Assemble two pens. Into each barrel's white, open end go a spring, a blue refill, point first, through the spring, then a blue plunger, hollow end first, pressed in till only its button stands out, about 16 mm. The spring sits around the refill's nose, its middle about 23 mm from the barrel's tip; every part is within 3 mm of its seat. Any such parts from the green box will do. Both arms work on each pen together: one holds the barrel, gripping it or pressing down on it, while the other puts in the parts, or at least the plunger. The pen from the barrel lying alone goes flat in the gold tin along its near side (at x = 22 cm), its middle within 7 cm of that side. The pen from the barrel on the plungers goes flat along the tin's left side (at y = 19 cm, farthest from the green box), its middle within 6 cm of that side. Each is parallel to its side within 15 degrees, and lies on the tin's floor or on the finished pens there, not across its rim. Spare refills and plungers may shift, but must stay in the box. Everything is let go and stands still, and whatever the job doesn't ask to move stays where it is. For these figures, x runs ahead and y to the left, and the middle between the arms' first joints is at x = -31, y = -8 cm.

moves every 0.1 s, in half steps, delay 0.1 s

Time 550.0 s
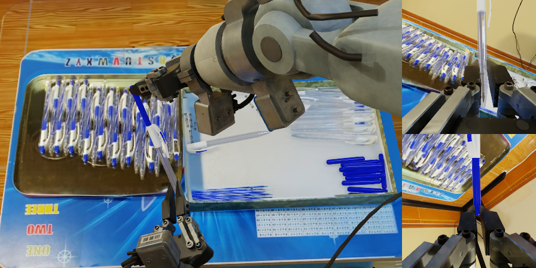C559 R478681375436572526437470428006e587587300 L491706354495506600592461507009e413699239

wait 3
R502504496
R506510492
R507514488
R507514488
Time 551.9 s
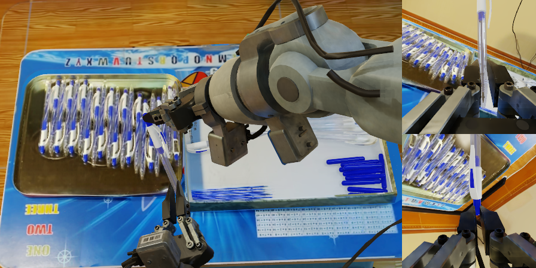C559 R482688368436572526437470428006e591589299 L491706354496506600592461507009e413699239

R502508494
R502506494
R502506494
R502506496
R502506496
R502506496
R502504496
R500504496
R500504498
R498500500500500500514
R496494504500500500513
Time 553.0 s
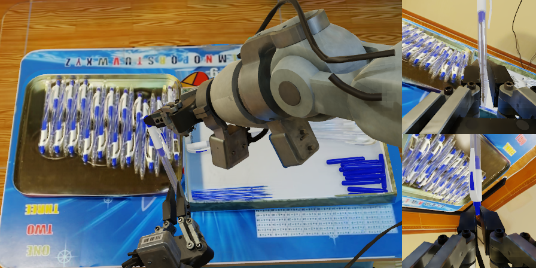C559 R482689368436572526437470428007e592589298 L491706354496507600592461507009e413699239

R502482508500500500510
R505466514 L504500500
R522474537502506494500 L504500500
R541488560499512488500 L504502498
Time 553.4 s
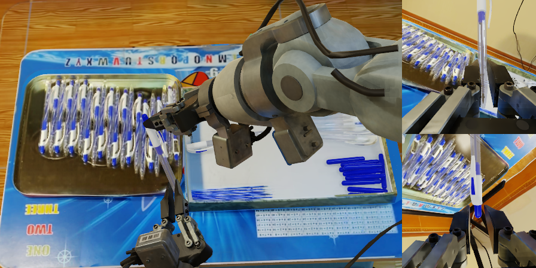C559 R484688368437574524437470429017e591588298 L491705354495506600592461507009e413699239

R535494554501510488500 L504502498
R532506551502510490500 L496504500496502500492
R534522550499512488500 L488504505494502502492
R541532554499514484500 L482502507494502504492
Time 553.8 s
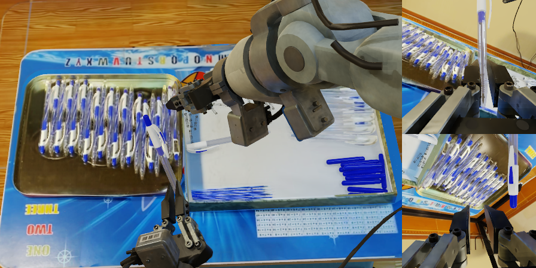C559 R493691377447581527428475435017e588587300 L490706354496509600592462507009e411698239

R541534554499514484500 L475502513490502504492
R539532554499512486500 L465506516484504505492
R541534554499512486500 L457500520484504505492
R539534554499514486494e455502520 L453500520484504507492e462482500
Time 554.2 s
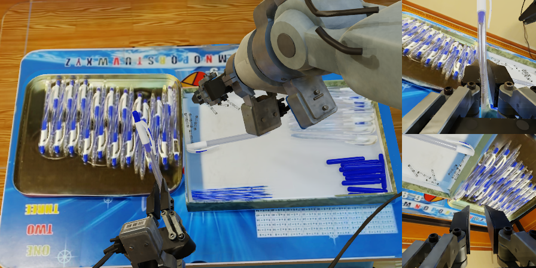C559 R502701385460587529421483441017e582589303 L484709357498519598594466508009e405695240

R539534554499514486494e451502520 L451502522482506509492e462480500
R543532556499512484500 L447506522480506507492
R543532556499514484500 L445504525480504507492
R539534556501514484500 L447500524480504509492
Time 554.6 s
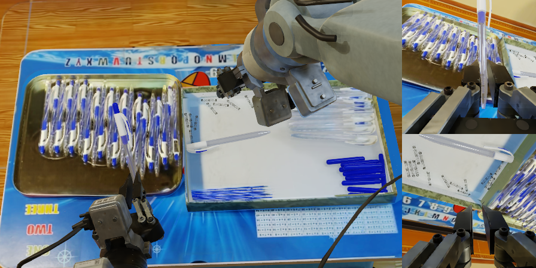C559 R510709392471591529415490448012e575591307 L475711360501531595596472509009e398691241

R539534554501512486500 L449500524482506509492
R534540548500510490500 L447500526482506509492
R530546547502508492500 L443504527480506509492
R524548541502506494500 L445502527480506509492
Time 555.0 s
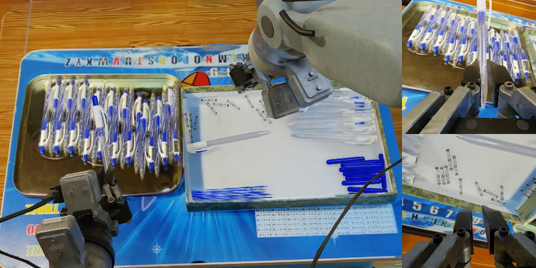C559 R519720401483594529411498455012e568599311 L463714365503547588598480508009e390685245

R513524527 L439504527478506509492e477476515
R501500520 L433506531476506511492e479474519
R493486516 L443504527482502509492
R491488512 L443504529482504509492
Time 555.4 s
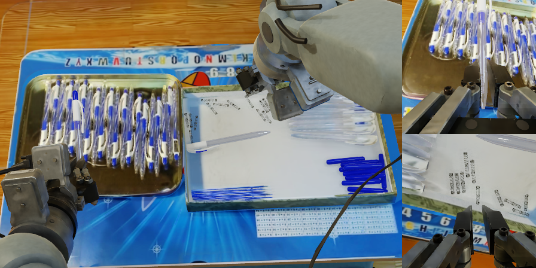C559 R521724403486595529410500456012e565604313 L452715370503560580599488506009e385679248

R492488508 L441514525476506509492
R492490508e490490500 L439502529482502509492
R494490508e488490501 L443508527482504509492e470446543
R498494506 L445518523478506509492e466436548
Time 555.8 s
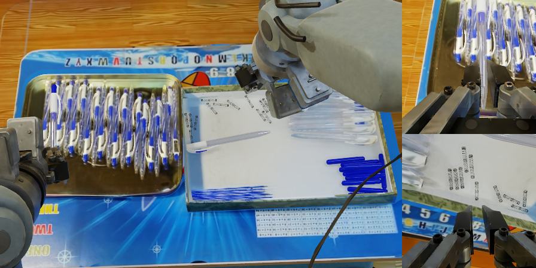C559 R521723404485594530410499456012e564603313 L444717373503571571600493503009e382675253

R500496504 L437514527482504511492
L465522518488502507492
L480532507492500504492e491474518
L490534502494502502492e487468519
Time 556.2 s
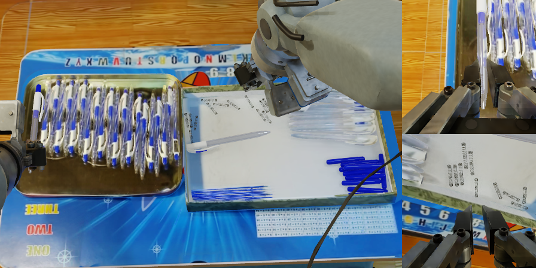C559 R521723405485594530410500456012e564602313 L435722377501578562600498501009e378666260

L488526505496502502492
L488520503496500502492
L492518502e491474514
L496516502496500502492e489468519
